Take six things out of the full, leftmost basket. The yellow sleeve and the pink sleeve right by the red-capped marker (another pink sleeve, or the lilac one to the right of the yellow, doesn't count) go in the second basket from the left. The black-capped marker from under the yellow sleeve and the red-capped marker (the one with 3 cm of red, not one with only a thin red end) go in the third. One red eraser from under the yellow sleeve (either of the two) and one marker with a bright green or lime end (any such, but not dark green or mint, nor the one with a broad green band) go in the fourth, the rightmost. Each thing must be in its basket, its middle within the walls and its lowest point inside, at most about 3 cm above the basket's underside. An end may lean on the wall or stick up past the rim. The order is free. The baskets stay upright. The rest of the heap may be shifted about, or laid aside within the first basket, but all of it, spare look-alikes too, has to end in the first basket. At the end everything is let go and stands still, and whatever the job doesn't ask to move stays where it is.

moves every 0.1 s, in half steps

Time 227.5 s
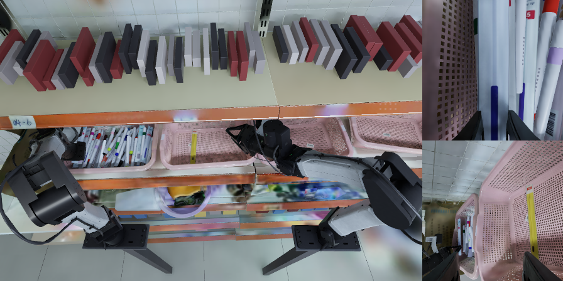C556 R514674373428535560542591498047 L370698367477589540597522508020

L493512499497492503507
L497514500497494503506
L497514500497494503500
L499512499
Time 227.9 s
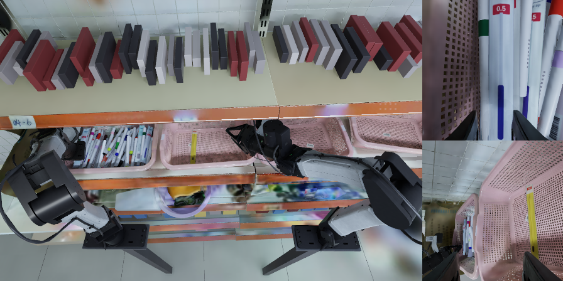C556 R514674373428535560542591498047 L370699368475588539597523510027

L501512496
L503510494
L507486487504506493500
L510462481511512489500
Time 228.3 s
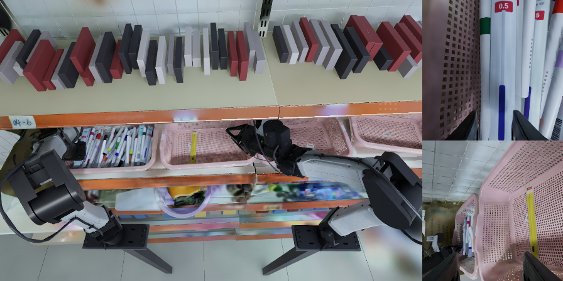C556 R514674373428535560542591498047 L369699367475589539597523511027

L525446494518522490500
L540436511525532491500
L556462540521536498490
L559492552514532503490
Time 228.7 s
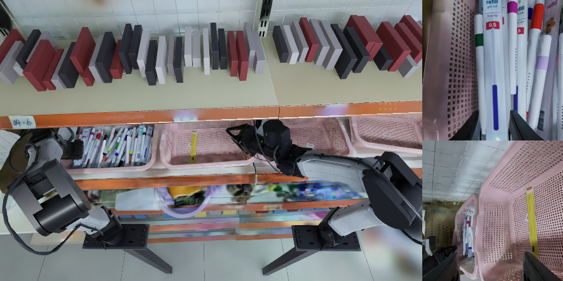C556 R514674373428535560542591498047 L372693367480585548598519506022

L554510556511528506495
L542514549510522507500
L519510535507514507500
L509508531507508507500
